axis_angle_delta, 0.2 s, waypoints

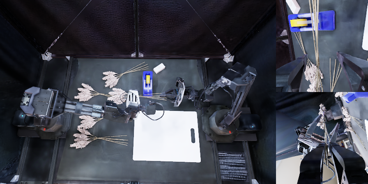R 124 -133 124, -3 100 4, -37 2 -93, 4. L 118 -2 116, 64 -24 -74, -75 1 -66, 55. Camera -168 -18 971, 34 1 -94, 2 -100 0

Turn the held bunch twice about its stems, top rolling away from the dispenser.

right position: 0.2 -0.1 -0.2; rotation: 0.03 -1.00 -0.05 44.8; gripper: 0.0
left position: 0.4 -0.3 0.4; rotation: -0.06 0.99 0.13 10.3; gripper: 5.5
